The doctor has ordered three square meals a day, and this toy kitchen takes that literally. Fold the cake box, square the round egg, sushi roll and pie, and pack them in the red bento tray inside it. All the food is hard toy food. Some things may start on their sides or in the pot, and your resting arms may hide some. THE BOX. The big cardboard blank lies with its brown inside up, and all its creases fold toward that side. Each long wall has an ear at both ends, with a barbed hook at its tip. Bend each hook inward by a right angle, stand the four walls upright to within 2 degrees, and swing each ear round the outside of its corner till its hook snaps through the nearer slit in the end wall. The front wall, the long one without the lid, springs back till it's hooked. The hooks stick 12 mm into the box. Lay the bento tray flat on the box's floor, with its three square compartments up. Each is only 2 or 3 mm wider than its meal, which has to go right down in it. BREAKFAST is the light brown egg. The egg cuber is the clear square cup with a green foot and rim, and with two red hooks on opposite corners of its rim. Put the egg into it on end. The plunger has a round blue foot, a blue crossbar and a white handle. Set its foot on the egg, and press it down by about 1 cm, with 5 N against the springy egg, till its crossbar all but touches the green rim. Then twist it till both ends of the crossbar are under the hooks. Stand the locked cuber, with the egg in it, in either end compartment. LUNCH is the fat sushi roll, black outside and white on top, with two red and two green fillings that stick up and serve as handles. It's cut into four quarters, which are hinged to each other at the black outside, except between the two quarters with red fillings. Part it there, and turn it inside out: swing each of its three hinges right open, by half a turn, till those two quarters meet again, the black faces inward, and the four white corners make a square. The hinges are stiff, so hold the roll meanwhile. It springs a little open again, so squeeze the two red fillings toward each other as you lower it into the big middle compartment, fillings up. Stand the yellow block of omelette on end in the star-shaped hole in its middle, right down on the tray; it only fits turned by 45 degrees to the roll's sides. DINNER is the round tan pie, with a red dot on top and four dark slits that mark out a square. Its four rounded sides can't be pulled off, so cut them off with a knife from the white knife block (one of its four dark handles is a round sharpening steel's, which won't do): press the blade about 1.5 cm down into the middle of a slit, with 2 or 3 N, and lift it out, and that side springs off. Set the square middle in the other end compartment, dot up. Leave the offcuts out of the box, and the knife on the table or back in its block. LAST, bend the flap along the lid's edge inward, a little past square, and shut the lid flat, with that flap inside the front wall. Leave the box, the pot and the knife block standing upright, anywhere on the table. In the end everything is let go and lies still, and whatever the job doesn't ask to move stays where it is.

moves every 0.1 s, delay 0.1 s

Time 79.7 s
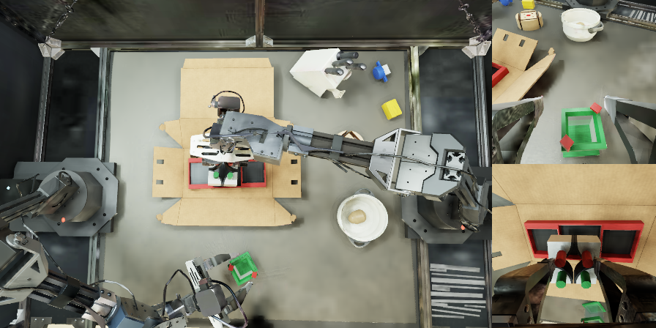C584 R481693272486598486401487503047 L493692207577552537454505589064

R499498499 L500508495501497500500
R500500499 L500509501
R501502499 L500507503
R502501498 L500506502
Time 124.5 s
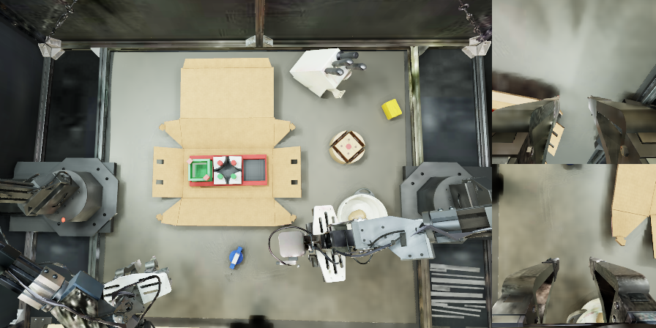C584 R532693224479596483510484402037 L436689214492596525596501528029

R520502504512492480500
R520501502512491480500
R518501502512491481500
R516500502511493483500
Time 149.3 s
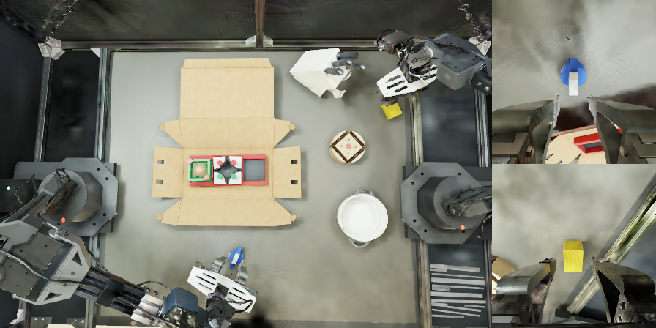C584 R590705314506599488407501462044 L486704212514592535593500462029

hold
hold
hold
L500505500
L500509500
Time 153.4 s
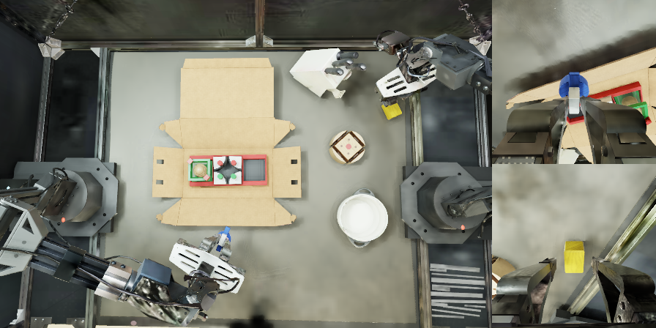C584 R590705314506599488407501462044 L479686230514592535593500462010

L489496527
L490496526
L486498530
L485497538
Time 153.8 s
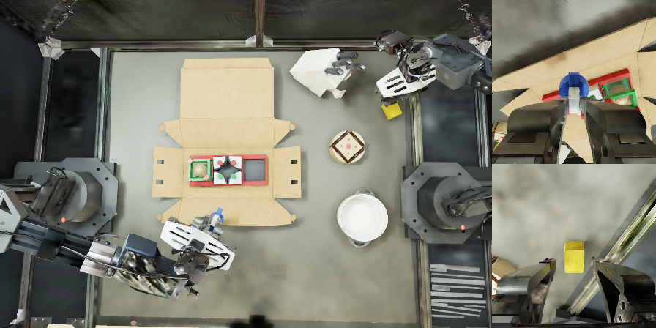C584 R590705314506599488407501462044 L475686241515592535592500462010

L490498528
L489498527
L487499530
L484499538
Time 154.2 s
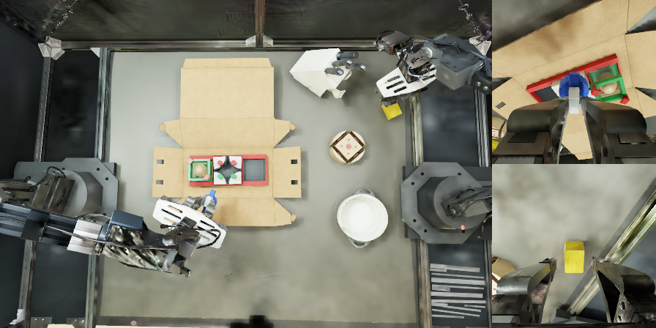C584 R590705314506599488407501462044 L471685251515593535592499462010

L489499528
L490499526
L489500525
L488500529
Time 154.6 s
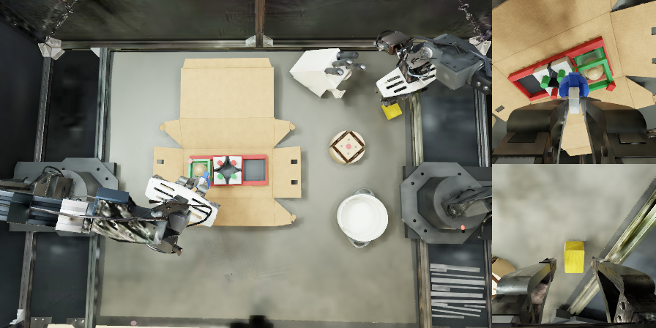C584 R590705314506599488407501462044 L467685262516592535592499462010

L489501525
L491501518
L494506509
L496511503500500501491
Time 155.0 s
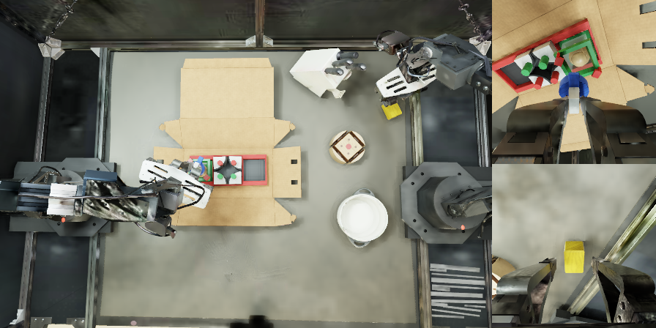C584 R590705314506599488407501462044 L465685269516592535593498463010

L498512500
L498512500
L498511500500499502491
L498511501
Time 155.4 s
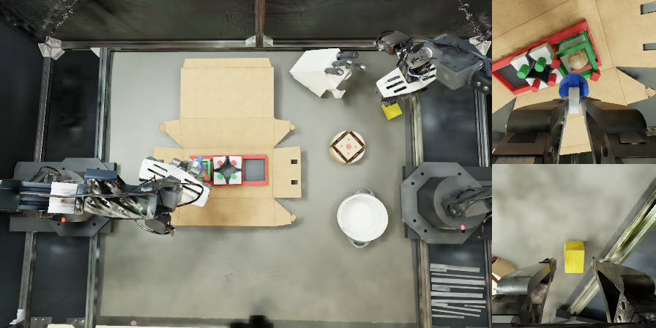C584 R590705314506599488407501462044 L464687269516592535593498462010

L497512500
L497513500
L497511500
L498508500
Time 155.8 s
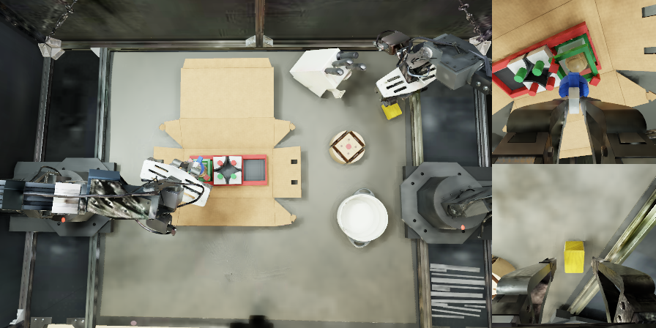C584 R590705314506599488407501462044 L464690269516592535593498463010

L498506500
L498506500
L498506500
L498506500
L499504501
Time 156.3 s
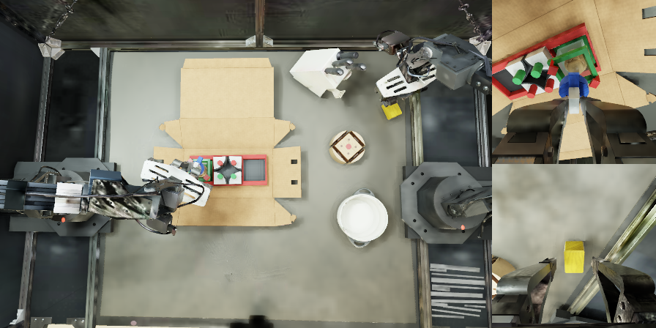C584 R590705314506599488407501462044 L464691269515593535593499463010

hold
hold
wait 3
L500503500
L500506499500499500491
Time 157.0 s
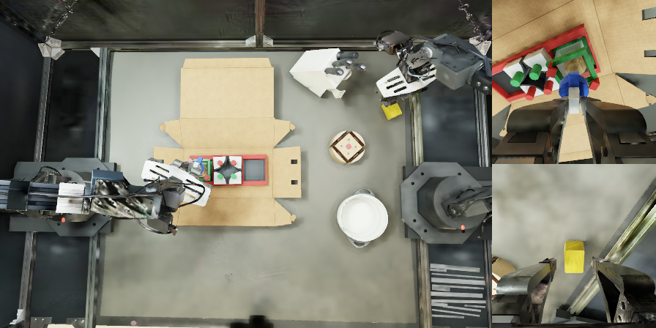C584 R590705314506599488407501462044 L464692269514593535593499463010

L500506500
L500507499
L501507499
L500508499
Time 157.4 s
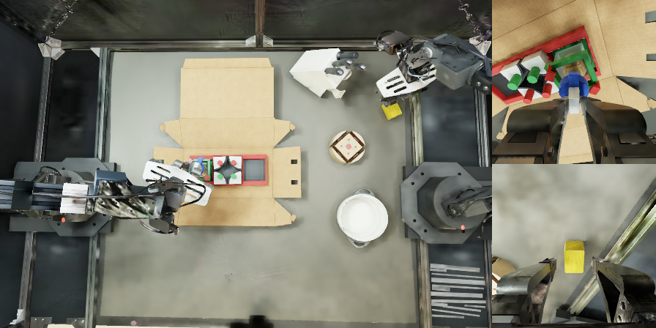C584 R590705314506599488407501462044 L464694269514593535593499464010

L500505499
hold
hold
hold
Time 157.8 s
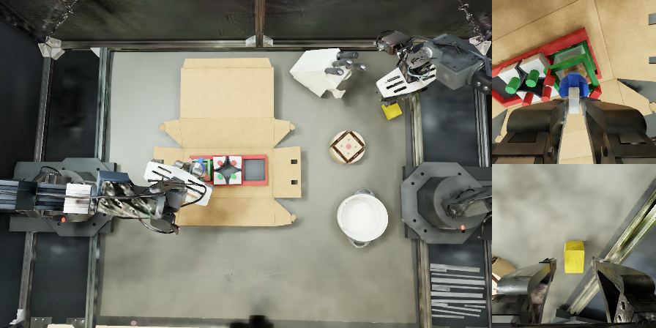C584 R590705314506599488407501462044 L464695269514593535593499464010

hold
L500503500
L499508500
L498511499500496500491
L497511499500494500491
L497508499500496501491
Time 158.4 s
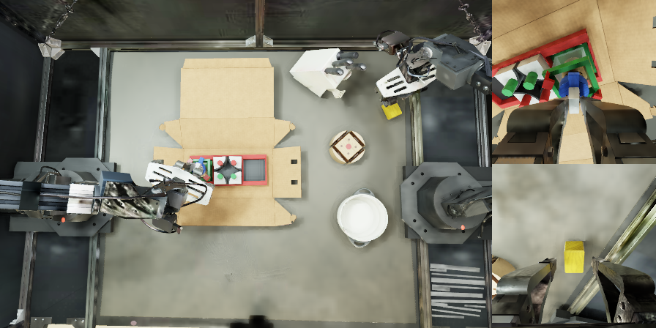C584 R590705314506599488407501462044 L463698269513592536595499468010

L500506498500491500491
L502505498500485499491
L503503499500483500491
L502502499499483500491
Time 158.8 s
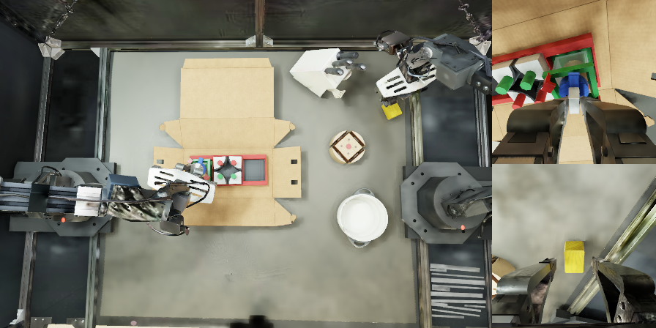C584 R590705314506599488407501462044 L463699269509592538598498483010

L502502498499482500491
L501502498498481500491
L502502498498482500491
L502503499498483500491
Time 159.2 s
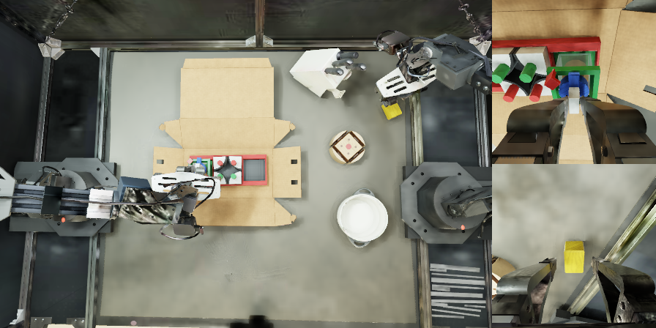C584 R590705314506599488407501462044 L463699269500592539600498504010

L499504499499483501491
L496506499498484502491
L496506499498488502491
L496506499498493502491
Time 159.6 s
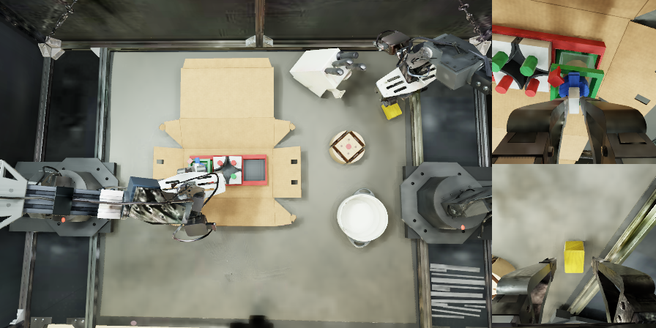C584 R590705314506599488407501462044 L463699269494592539598498521010

L497505499499496501491
L497506499498497501491
L497506498498497501491
L497506499498497501491
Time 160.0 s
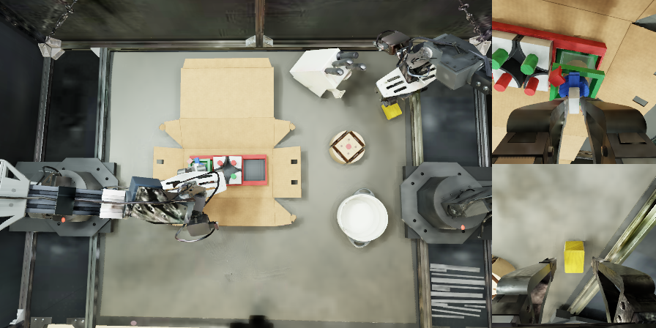C584 R590705314506599488407501462044 L463699269493592538597498523010

L496506499498497502491
L497505499498498502491
L497505499498498502491
L497505498
L497505498
L497506498
L497505499
L497506499
L497505499498490501491
L497505498498482501491
L497505498498477501491
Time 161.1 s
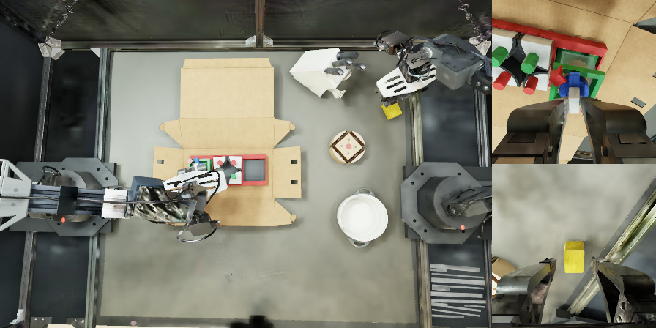C584 R590705314506599488407501462044 L463699269490592538595498531010

L497505498498476501491
L497505499498476501491
L498505498498476501491
L498504498497476502491
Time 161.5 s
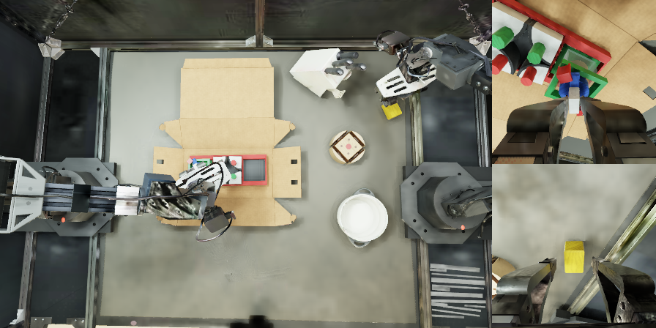C584 R590705314506599488407501462044 L463699269480592533583497556010

L498505498497476502491
L498505498498484501491
L498505498498492501491
L499505498498496501491
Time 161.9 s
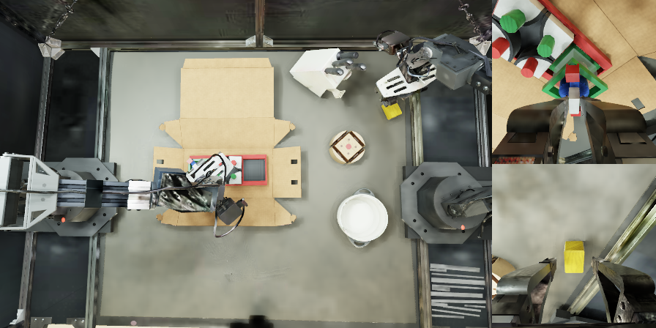C584 R590705314506599488407501462044 L463699268474592529571498570010

L498505498498497501491
L499504498498498500491
L498505498
L498505498
L498505498
L498505498
L498505498
L499505498
L498505498
L499505498
L499505498498498500514
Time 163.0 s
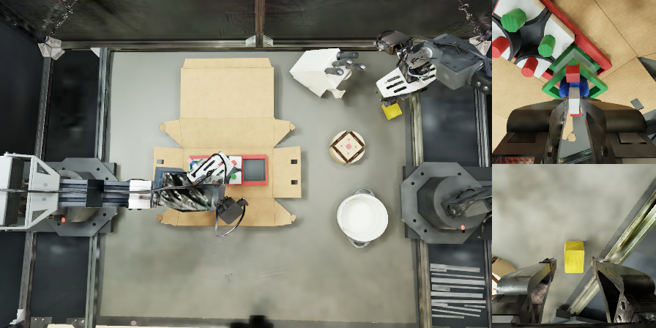C584 R590705314506599488407501462044 L463699268473592528570498571010

L498506498498498501513
L499504498498498501510
hold
hold
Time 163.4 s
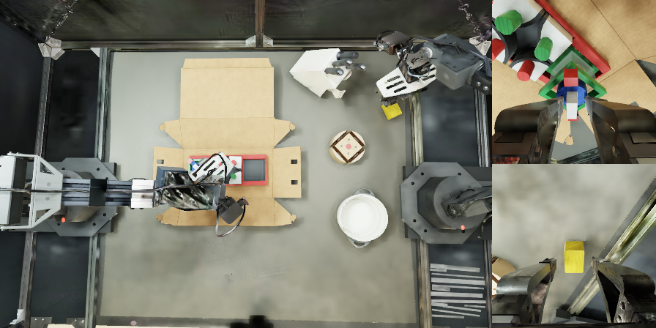C584 R590705314506599488407501462044 L462701268472592526569500572021

hold
hold
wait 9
L503486501501501498500
L506472501500500496500
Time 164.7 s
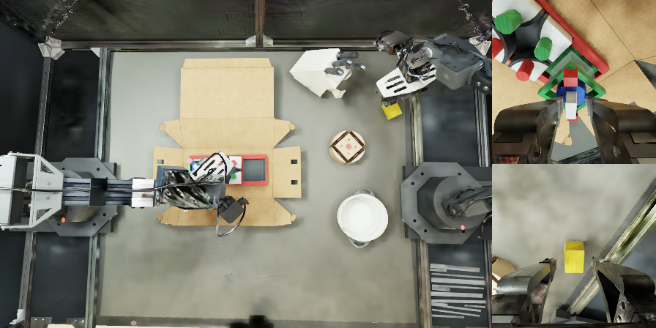C584 R590705314506599488407501462044 L462700268471592526569501573022

L505464501500500496500
L505461501501501496500
L512479491501501495500
L521495480501501494500
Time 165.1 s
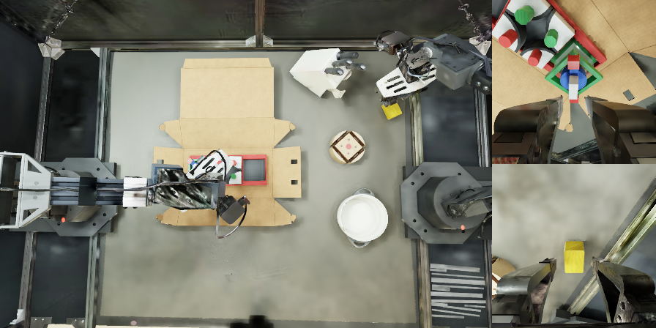C584 R590705314506599488407501462044 L464692268473593525568500573022

L524504475501502493500
L526510472501502493500
L527512472501501493500
L528514471501501492500
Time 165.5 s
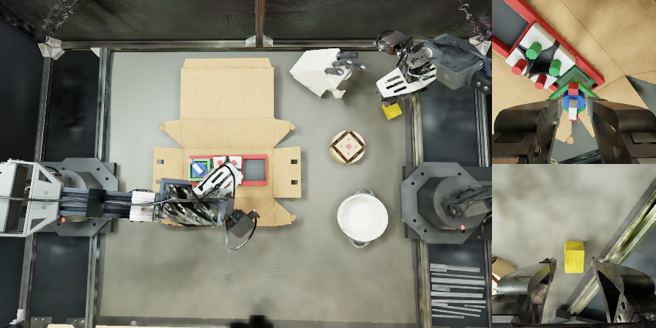C584 R590705314506599488407501462044 L472695259480594526568494573022

L520508479501502494500
L509513489501502497500
L501520497
L498524500501500500478
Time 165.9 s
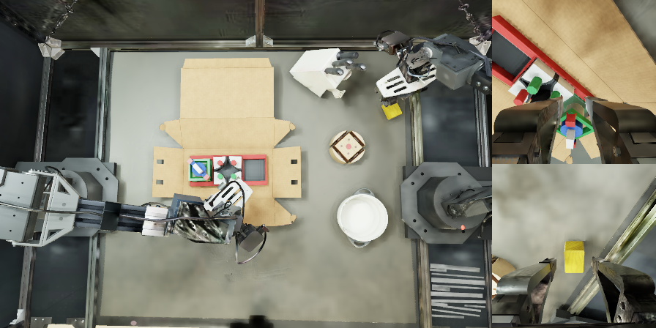C584 R590705314506599488407501462044 L476701253484595527568491572022

L497524501501501501478
L497521500501501500490
L498519501
L498512501
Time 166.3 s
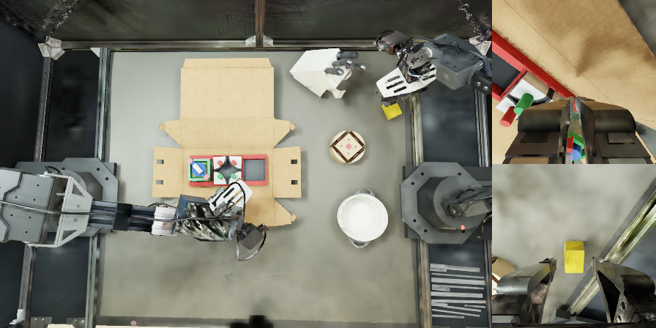C584 R590705314506599488407501462044 L476709253484595527568491572000

L498509500
L497509501
L497509501
L497508501
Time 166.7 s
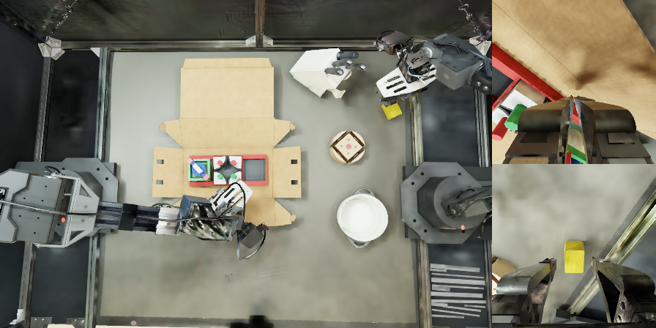C584 R590705314506599488407501462044 L476712253484595527568491572000

L498507501
L497506501
L496507501
L496508501
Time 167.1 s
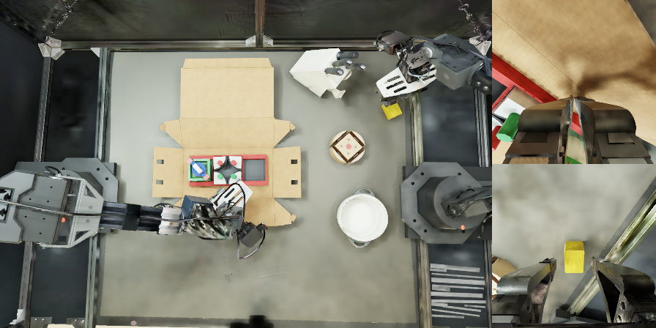C584 R590705314506599488407501462044 L476715253484595527568491572000

L497505501
L497505501
L497505501
L497505502
L497505501
L497505501
L497505501
L497505502
L497505502
L497505501
L497505501
L497505501
L497505501
L497505502
L496505493
L496505484
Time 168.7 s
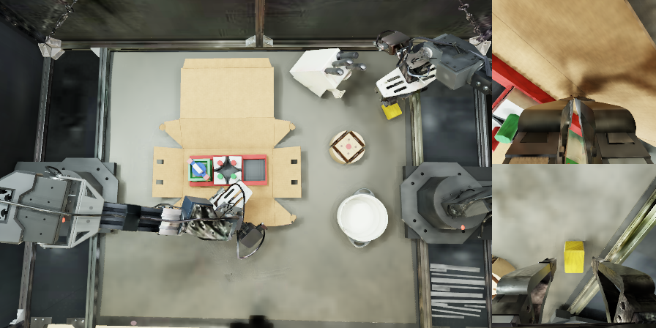C584 R590705314506599488407501462044 L476715253484595527568490572000

L498504476
L500503468499502500500
L501503462
L500503459498502499500
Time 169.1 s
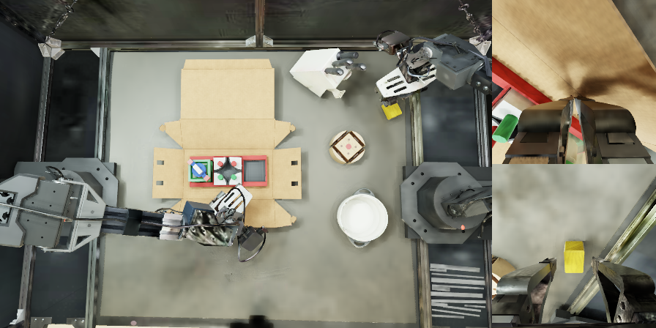C584 R590705314506599488407501462044 L476715249484594529567489573000

L499503457498503499500
L497502459498503500500
L497502463
L497503465
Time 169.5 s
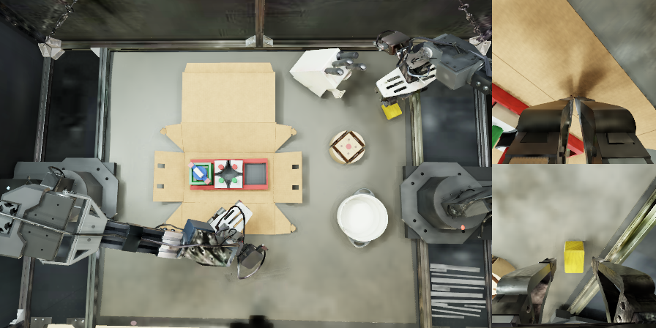C584 R590705314506599488407501462044 L476715239484595528568490573000

L497503465
L497502464
L497502472
L497502474
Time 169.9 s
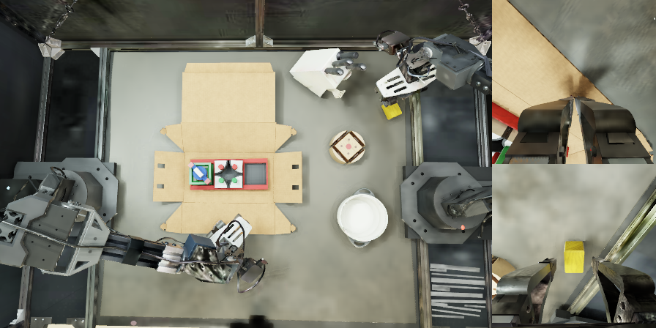C584 R590705314506599488407501462044 L475715231484595528568490573000

L498502475
L497502474
L498502478
L496502480
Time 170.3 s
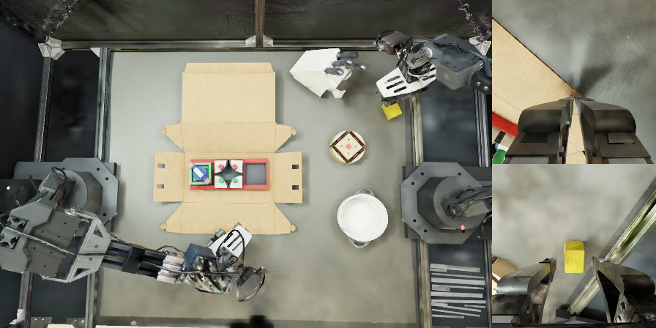C584 R590705314506599488407501462044 L475715227484595528568490573000

L496502483
L496501484
L495502485500501500500
L494503484
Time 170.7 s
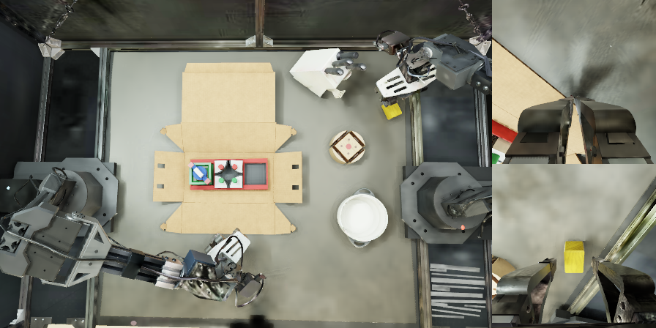C584 R590705314506599488407501462044 L474716224484595528567490573000

L495503485
L495502487
L496503488
L496503488
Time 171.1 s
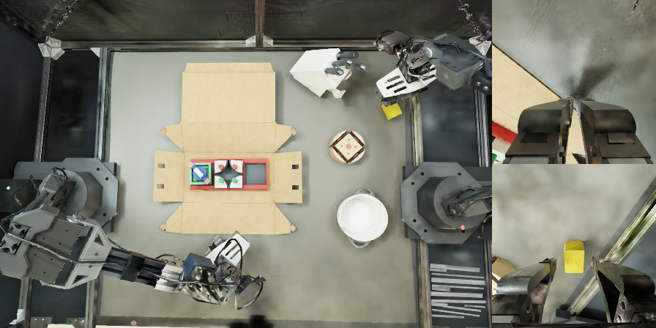C584 R590705314506599488407501462044 L474716223484595528567490573000

L495503489
L497502488
L496503489
L496503489
L496503489
L496503489
L495503489
L496503490
L496503489
L496503490
R500506500 L496503489
R500511501 L496503489
R500514500 L496503489
R500512499 L496502489
R501509499 L496503489
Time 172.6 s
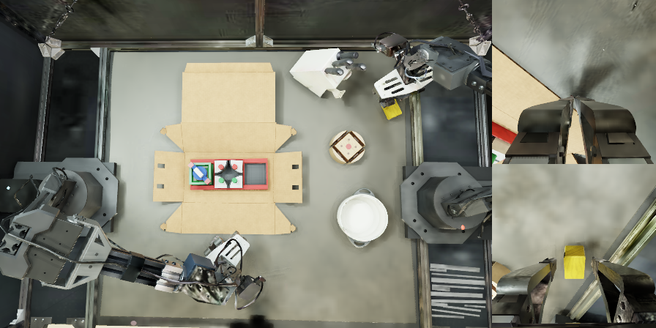C584 R590709314506599488407501462044 L474716223484595528567490573000

R501509499 L496503490
R501509499 L496503489
R501508499 L496503490
R500508499 L496503489
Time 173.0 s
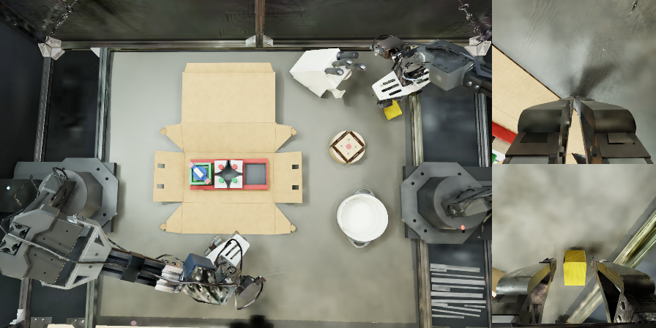C584 R590711314506599488407501462044 L474716223484595528567490573000

R501506499 L496503489
R501504499 L496502489
R501502499 L496503490
R501501499 L496503490
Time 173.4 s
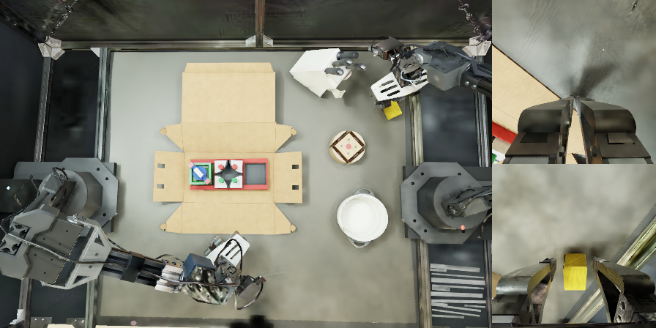C584 R590713314506599488407501462044 L474716223484595528567490573000

L496503489
L496503489
L496503489
L496503489
L496503490
L496503489
L496503490
L496503489
L496503489
L496502489
R499500500500500501468 L496502489
R500500500500500500468 L496503489
R500500499500500500481 L496503489
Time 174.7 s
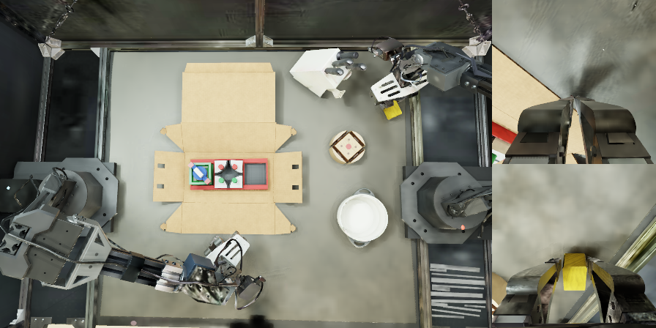C584 R590713314506599488407501462028 L474716223484595528567490573000

R500500499500500500484 L496503490
R500500500500500500484 L496502489
R500500500500500500484 L496503489
L496503489
L496502489
L496503490
L496503489
L496503489
L496502489
L496503489
L496503489
L496502489
L496503489
L496503490
L496502489
L496503490
L496503489
L497502489
L496502489
L496503489
R499480500504500503490 L497485489
R499459502509501505490 L497467489498502499500
R497453503515502509490 L486464495499509497500
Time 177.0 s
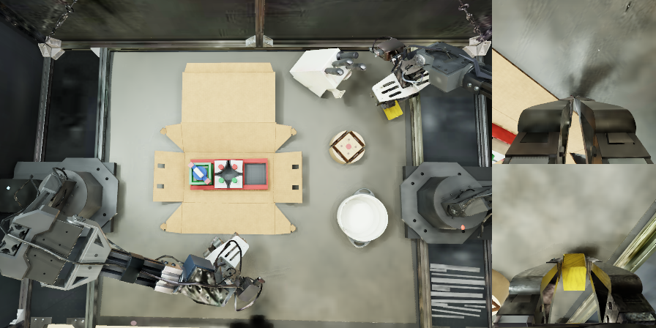C584 R590708314504600491407500462028 L472714221482594528568492573000

R496459502517502512490 L477465504499515493500
R496476502512502509490 L480478505500512494500
R494479502513501510490 L479486505501514493500
R492478500515501512490 L474491508502518493500
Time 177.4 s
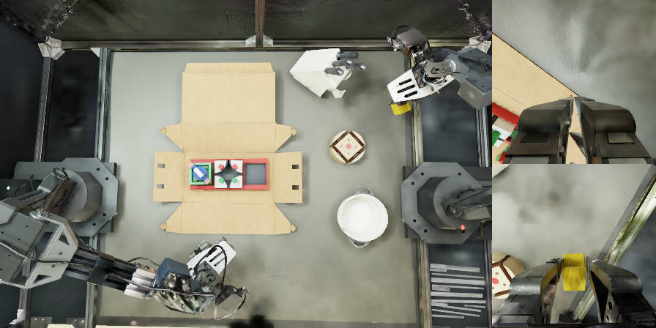C584 R589697313493599507407496463028 L466707223490595529576488564000

R487473499518499514490 L469491509503522492528
R484473498518498514490 L467493508503523491528
R477476495517496514490 L467495509504522492520
R471479492517493514490 L467496510505522492500
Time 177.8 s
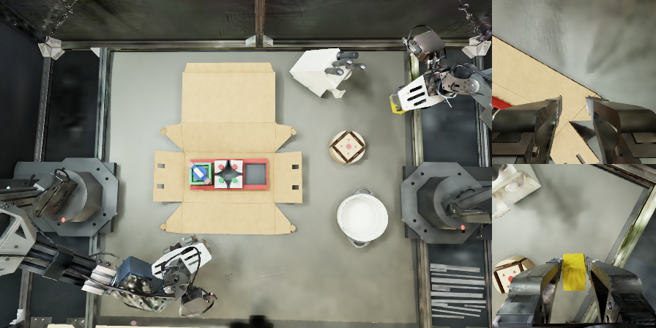C584 R585689312477593527409489460028 L454706226506594533588480542027

R464485488515490514490 L467497510506522493500
R460489487514489514490 L468497510506521493500
R469493490509492510490 L478498508505514495500
R469498489507492508490 L481499506505513496500
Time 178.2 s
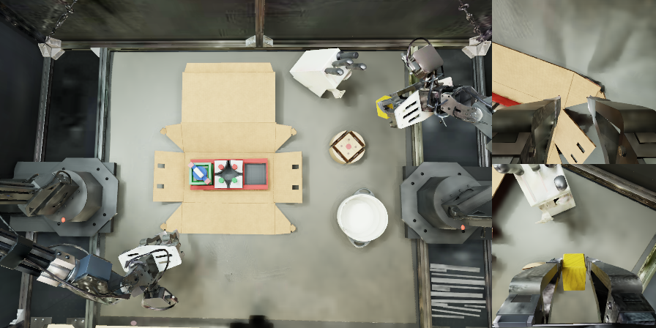C584 R573685307459583538417483447028 L444705229521591536594471519027

R465501488506491508490 L480500507506513496500
R464501487506490508490 L480500506506513496500
R462501487506490508490 L487500504504509497500
R462500486506491508490 L494500503502505498500
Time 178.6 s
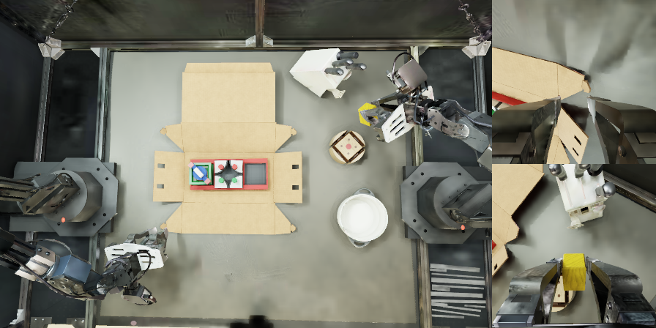C584 R563685302448576539425481437028 L439705230529588537594467505027

R458499484506490508490 L498500504
R457497485507491507490 L498500503
R457496487507492507490 L499500502
R457494487507492507490 L499500502
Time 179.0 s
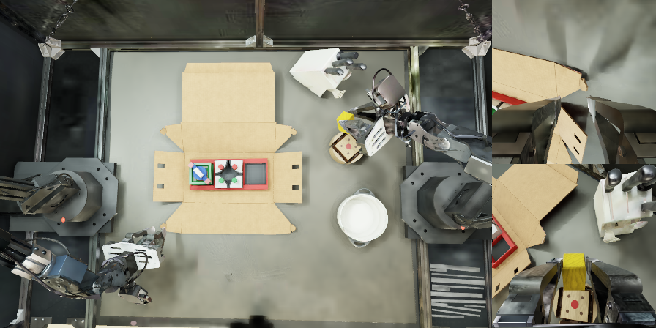C584 R549685297437568538434480427028 L438705230530588538594466504027

R467494492505494505490
R466494491505495505490
R462494490506496505490
R456493486508494506490
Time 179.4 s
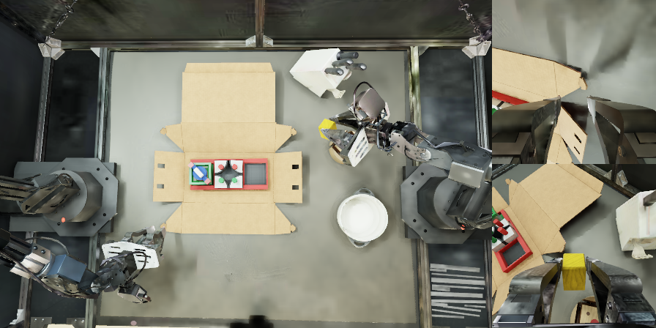C584 R538685292432563538440482422028 L438705231530588538594466503027

R467494490506496504490
R467494490506497504490
R463494489507498504490
R456493484508497504490
